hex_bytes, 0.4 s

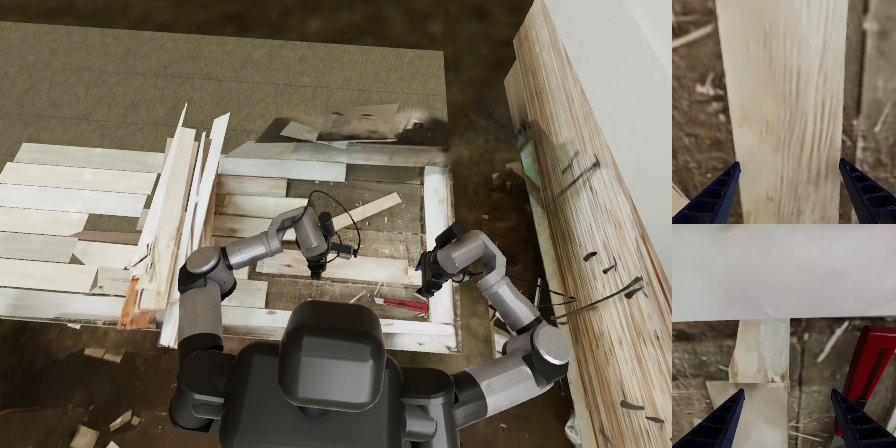R 275 1093 305, -12 99 1, -8 0 -100, 69. L -31 1124 370, 16 99 -1, -8 1 -100, 79. Camera 1141, 1 91 42, 100 -1 0

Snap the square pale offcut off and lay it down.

87E75C8198027F27F953280080080080080080066E
